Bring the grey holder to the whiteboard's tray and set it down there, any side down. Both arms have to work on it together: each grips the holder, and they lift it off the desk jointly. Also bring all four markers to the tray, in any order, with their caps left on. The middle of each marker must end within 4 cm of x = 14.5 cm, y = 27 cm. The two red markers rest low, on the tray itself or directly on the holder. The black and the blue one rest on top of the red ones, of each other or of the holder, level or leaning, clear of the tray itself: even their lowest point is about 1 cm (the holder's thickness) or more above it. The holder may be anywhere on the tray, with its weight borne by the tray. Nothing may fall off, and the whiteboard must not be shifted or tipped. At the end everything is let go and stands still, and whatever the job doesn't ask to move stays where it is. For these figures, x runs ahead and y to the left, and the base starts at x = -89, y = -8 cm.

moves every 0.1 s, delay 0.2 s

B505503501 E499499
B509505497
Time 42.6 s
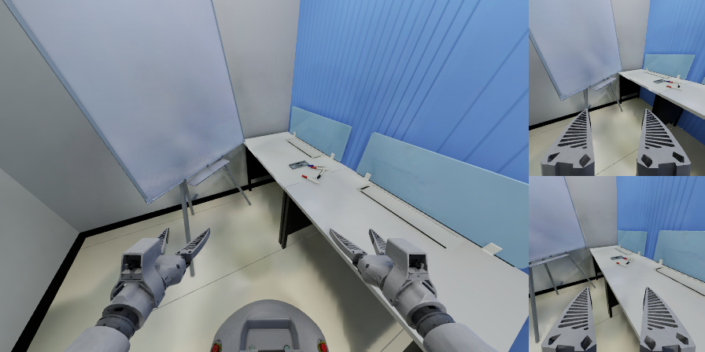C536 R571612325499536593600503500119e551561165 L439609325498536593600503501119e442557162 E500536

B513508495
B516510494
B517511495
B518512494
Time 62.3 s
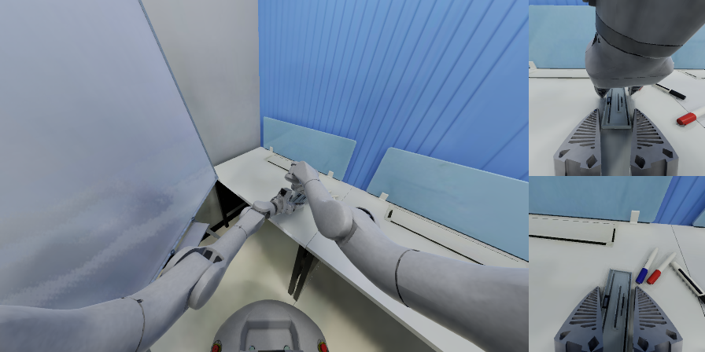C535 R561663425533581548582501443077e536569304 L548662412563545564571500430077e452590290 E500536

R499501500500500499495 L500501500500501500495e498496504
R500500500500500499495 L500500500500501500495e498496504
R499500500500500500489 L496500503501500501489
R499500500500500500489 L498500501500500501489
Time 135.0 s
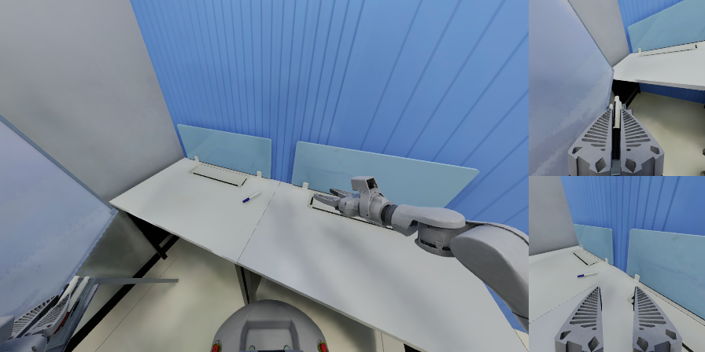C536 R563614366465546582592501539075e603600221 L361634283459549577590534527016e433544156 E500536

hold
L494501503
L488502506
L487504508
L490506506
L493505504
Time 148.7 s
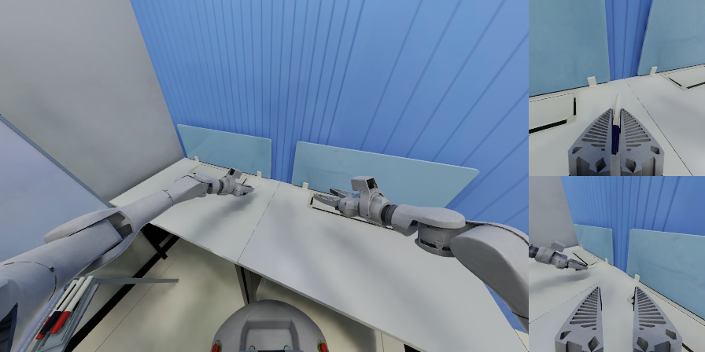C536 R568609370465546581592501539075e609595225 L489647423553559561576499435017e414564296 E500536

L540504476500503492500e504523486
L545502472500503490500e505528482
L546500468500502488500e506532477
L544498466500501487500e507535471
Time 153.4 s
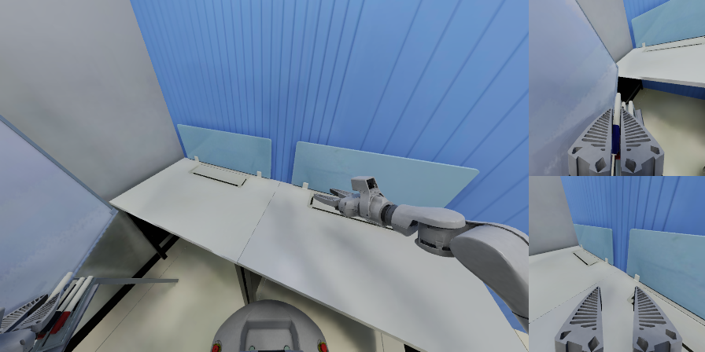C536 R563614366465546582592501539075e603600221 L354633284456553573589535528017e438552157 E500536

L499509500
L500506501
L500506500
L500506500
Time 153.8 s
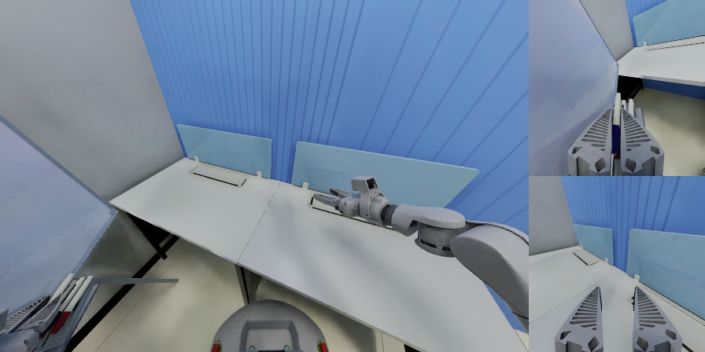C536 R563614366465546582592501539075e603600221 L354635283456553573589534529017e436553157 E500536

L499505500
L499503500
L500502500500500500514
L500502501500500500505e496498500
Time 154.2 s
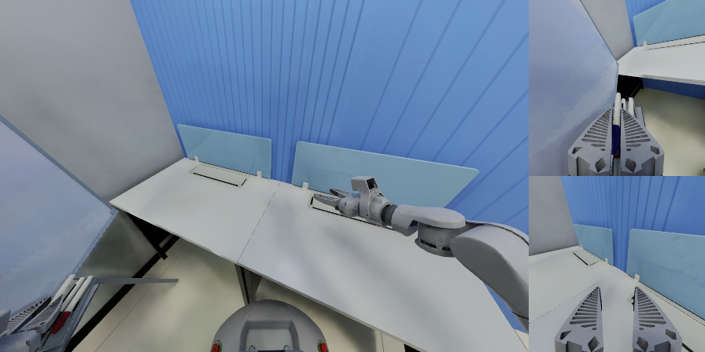C536 R563614366465546582592501539075e603600221 L354637283456553573589534529017e436554158 E500536

L501502501
L501502500
hold
hold
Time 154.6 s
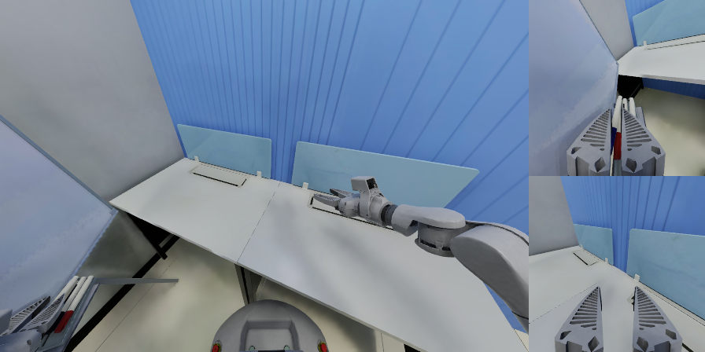C536 R563614366465546582592501539075e603600221 L353637284456553573589535529021e435554158 E500536

hold
hold
hold
hold
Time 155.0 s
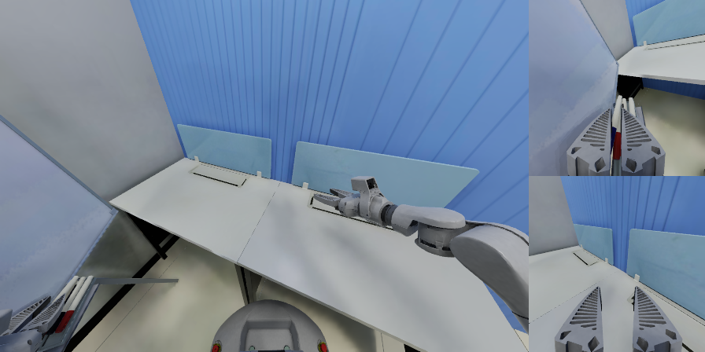C536 R563614366465546582592501539075e603600221 L354637284456553573589534529021e436552157 E500536

hold
L504493496
L509485492
L513484490500500500516
L513488490500500500516
L513491491500500500508
L511493493e502479496
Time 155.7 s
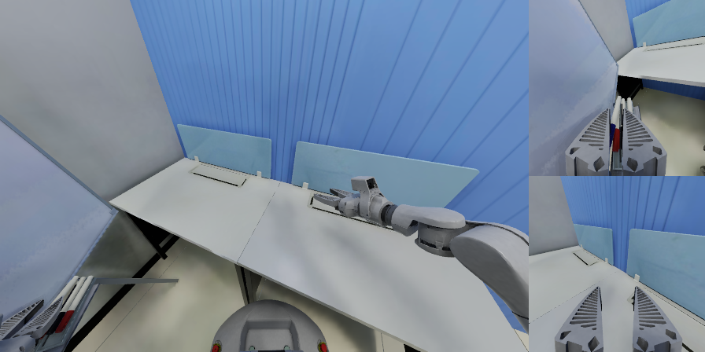C536 R563614366465546582592501539075e603600221 L357632280456553572589534529035e439547156 E500536

L509494495e496478497
L507496496
L508493496500501500515
L509490495500501500515
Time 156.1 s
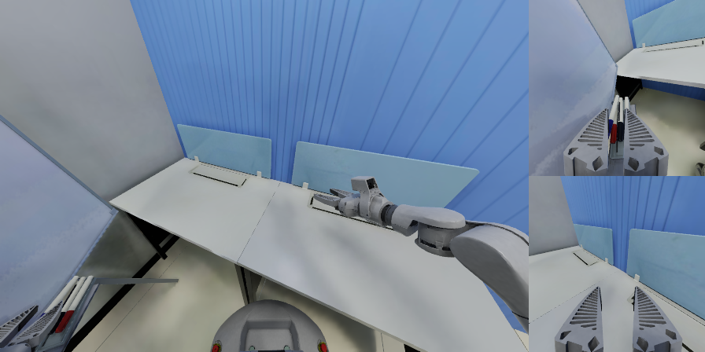C536 R563614366465546582592501539075e603600221 L361631277456553572589534529036e441541154 E500536

L507494497500501500508e499485499
L504498499e495490500
hold
hold
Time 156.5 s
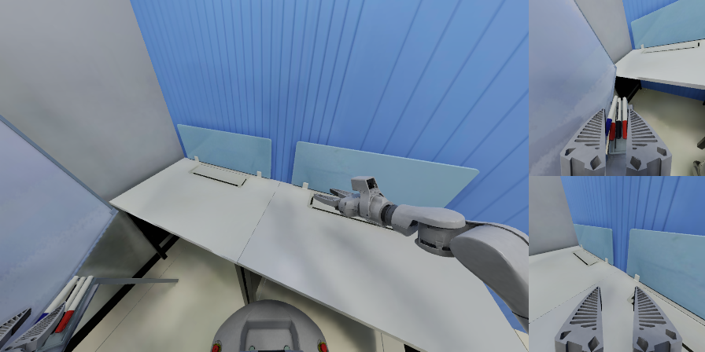C536 R563614366465546582592501539075e603600221 L363628276457553573590534529050e442537154 E500536

hold
hold
L510487502504503501511
L520474505507507502511
L523470503507509503516e504474499
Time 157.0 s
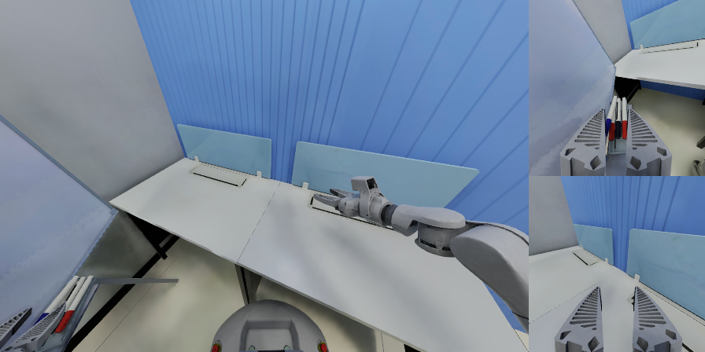C536 R563614366465546582592501539075e603600221 L365626277458551575590533528055e442534154 E500536

L523470502506510503511e498471501
L513483500503506502506
L504496499
hold
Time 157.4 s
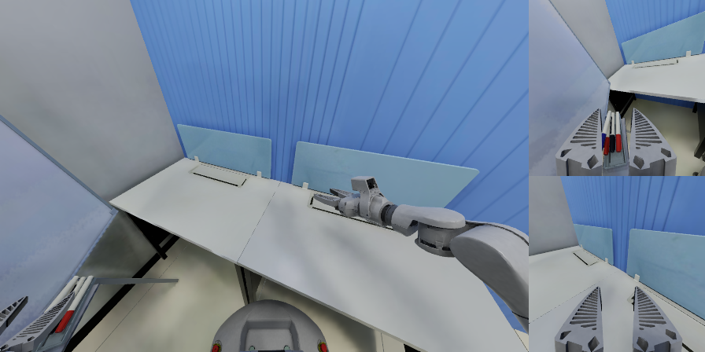C536 R563614366465546582592501539075e603600221 L373615279465543583592535521070e444527154 E500536

hold
hold
hold
hold
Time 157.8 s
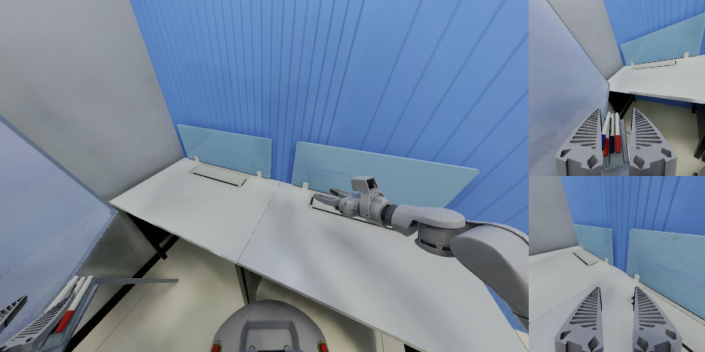C536 R563614366465546582592501539075e603600221 L373615278465543583592534521070e444527154 E500536

hold
hold
hold
hold
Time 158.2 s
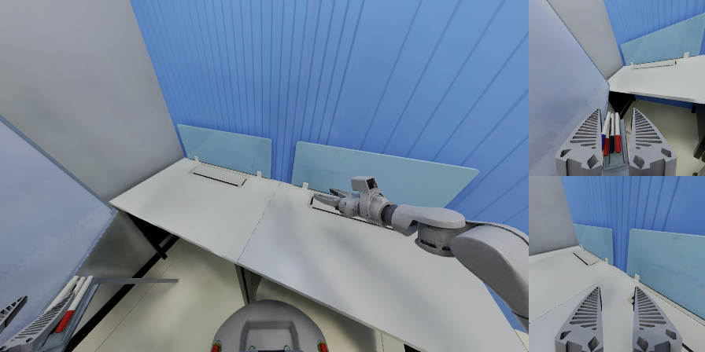C536 R563614366465546582592501539075e603600221 L373615278465543583592534521070e444527154 E500536

hold
hold
hold
hold
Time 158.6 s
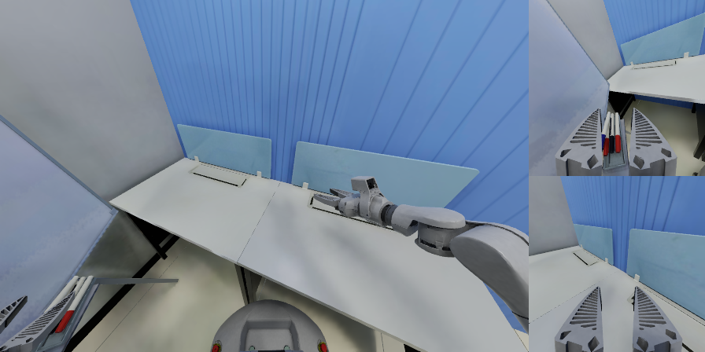C536 R563614366465546582592501539075e603600221 L373615278465543583592534521070e444527154 E500536

done
